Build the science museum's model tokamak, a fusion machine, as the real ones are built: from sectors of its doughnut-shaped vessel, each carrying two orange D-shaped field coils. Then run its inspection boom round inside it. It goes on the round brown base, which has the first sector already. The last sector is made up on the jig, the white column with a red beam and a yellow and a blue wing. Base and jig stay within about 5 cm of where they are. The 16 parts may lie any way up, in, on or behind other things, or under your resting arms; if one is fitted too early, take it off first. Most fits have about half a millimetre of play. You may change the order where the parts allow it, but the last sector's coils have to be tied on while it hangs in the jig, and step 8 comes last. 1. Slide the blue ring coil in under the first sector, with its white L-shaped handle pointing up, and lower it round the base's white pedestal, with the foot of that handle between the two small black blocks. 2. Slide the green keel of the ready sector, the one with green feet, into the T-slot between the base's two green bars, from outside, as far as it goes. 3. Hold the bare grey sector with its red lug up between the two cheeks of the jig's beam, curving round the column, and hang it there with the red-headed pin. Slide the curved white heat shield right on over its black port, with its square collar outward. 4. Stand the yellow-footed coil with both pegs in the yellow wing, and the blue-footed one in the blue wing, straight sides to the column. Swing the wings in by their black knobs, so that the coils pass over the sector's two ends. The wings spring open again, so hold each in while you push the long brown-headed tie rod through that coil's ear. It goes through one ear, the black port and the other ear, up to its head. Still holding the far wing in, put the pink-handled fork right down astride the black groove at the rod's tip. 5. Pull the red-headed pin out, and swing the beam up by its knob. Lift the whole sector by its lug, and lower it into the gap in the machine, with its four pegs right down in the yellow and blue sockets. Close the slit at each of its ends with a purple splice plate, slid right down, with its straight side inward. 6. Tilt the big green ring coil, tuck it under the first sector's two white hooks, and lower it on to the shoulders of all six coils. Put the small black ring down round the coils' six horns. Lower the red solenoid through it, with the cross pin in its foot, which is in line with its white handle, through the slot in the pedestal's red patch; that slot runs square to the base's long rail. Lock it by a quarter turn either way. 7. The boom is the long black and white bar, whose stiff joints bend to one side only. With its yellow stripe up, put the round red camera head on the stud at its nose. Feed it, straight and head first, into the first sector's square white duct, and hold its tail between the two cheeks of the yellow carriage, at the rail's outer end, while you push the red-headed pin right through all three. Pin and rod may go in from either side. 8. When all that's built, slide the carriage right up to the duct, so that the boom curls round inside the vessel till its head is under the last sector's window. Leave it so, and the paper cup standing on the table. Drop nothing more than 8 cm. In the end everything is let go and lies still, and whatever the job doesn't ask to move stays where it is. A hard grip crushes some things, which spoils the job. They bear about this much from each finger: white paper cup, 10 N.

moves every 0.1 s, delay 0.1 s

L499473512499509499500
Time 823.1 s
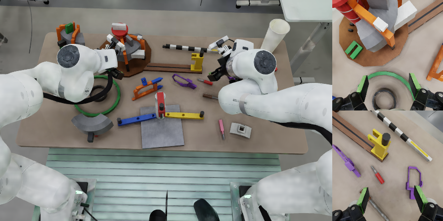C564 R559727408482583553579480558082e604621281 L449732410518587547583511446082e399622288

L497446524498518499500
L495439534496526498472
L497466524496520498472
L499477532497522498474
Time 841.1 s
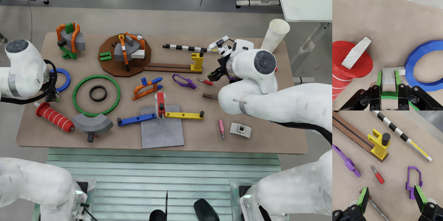C564 R559727408482583553579480558082e604621281 L386753386499600501478499598027e393623286

L500500500500500500472
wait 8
L500500500500500500520
L500500500500500500520
L500500500500500500520
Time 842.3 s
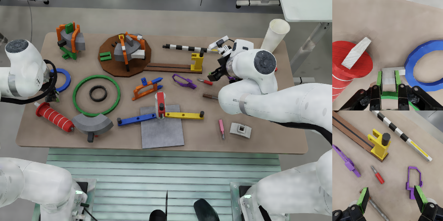C564 R559727408482583553579480558082e604621281 L386753386499600501478499598031e393623286

L500500500500500500513
L500490500
L500480500
L500472499
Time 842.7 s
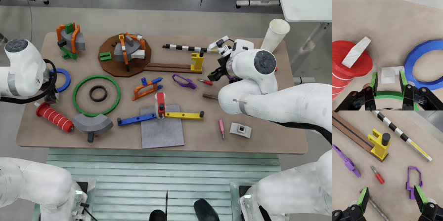C564 R559727408482583553579480558082e604621281 L386751387500600501478499598047e393623285

L499473499
L499476499
L499476499
L499485499
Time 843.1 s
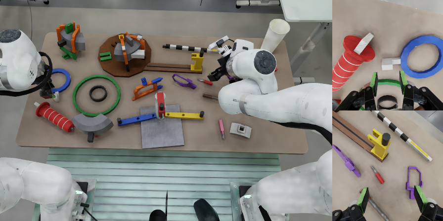C564 R559727408482583553579480558082e604621281 L386741387500600501478499598047e392624278

L499495499
L499502499
hold
hold
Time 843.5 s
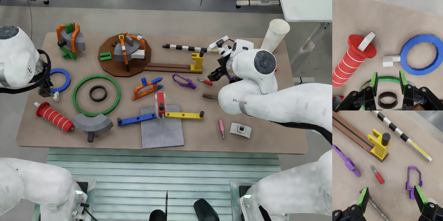C564 R559727408482583553579480558082e604621281 L386738386500600501478499598047e392624276

hold
hold
hold
hold
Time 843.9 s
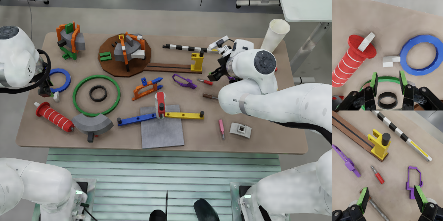C564 R559727408482583553579480558082e604621281 L386738386500600501478499598047e392624277

L500513499
L500522499499500500500
L500527500
L500514502
L501509501
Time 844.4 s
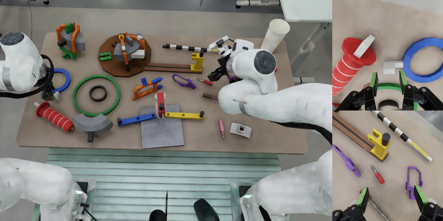C564 R559727408482583553579480558082e604621281 L386746386499600500478500598047e393623281

L501509499
L500513500
L500511501
L501508501
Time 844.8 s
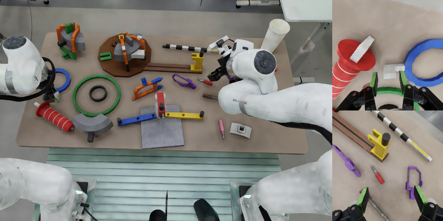C564 R559727408482583553579480558082e604621281 L386750386499600500478500598047e393623283

L501504501
L501505501
L501507501
L501509500
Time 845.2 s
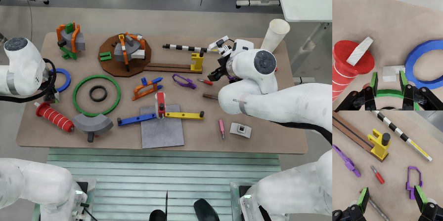C564 R559727408482583553579480558082e604621281 L386752386499600500478500598047e394623285

L501506501
hold
hold
L501500500499500499460
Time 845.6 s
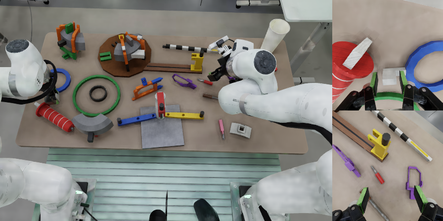C564 R559727408482583553579480558082e604621281 L386754386499600500478499598047e394623287

L501500500499500499460
L500500501500500499460
L500500501500500500466
L500501500500500500472
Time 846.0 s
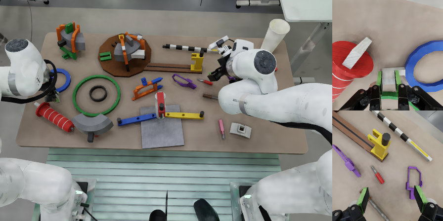C564 R559727408482583553579480558082e604621281 L386753386500600500478500598027e394623287

L500501499500500500472
L500501499500500500472
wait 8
L500500500500500500520
L500500500500500500520
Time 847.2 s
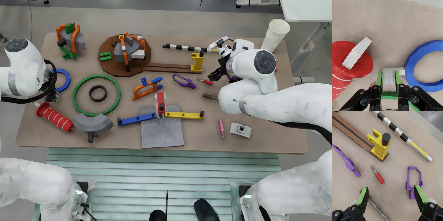C564 R559727408482583553579480558082e604621281 L386753386500600500478500598027e394623287

L500500500500500500520
L500499501500500500513
L500489501
L500479501
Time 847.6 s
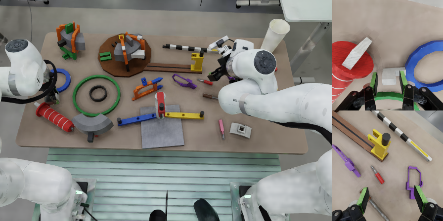C564 R559727408482583553579480558082e604621281 L386753386500600500478500598047e394623286

L500472499
L500473498
L499476498
L499475499
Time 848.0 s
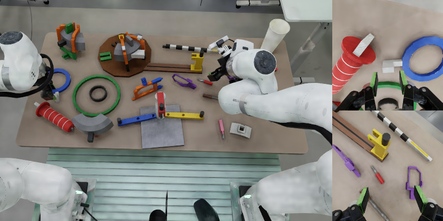C564 R559727408482583553579480558082e604621281 L386744386500600500478500598047e393623280

L498484499
L499494499
L499502499
hold
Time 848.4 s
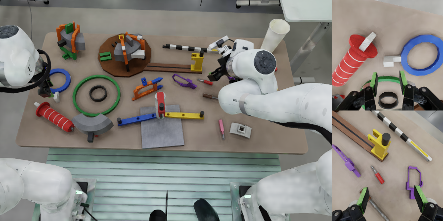C564 R559727408482583553579480558082e604621281 L386739386500600500478500598047e393624277

hold
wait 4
L500511500
L500521500
L500527500
